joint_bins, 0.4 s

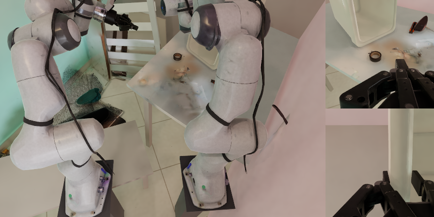R joints -2 26 9 -96 -101 107 31, 763 -403 390, 44 -90 -5, -3 5 -100, 40. L joints 16 47 -23 -74 -50 105 -67, 719 36 240, -6 -91 -42, -100 7 0, 1. Camera -300 -9 916, 58 -7 -81, -7 -100 4

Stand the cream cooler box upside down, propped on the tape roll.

139 125 129 114 120 106 141 1 128 128 128 128 128 128 128 0
